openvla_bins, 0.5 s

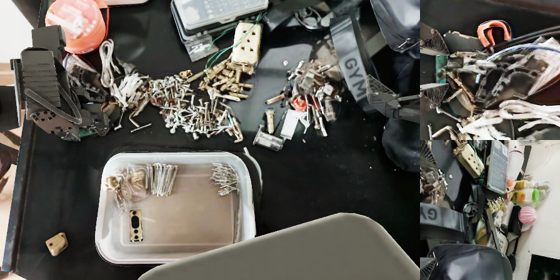R 301 -130 696, -36 -57 74, 90 -42 12, 108. L -234 -17 819, 0 24 97, 98 -21 5, 41. Camera 802, 0 -24 -97

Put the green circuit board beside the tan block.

128 128 128 128 128 128 255 121 141 91 128 128 128 0
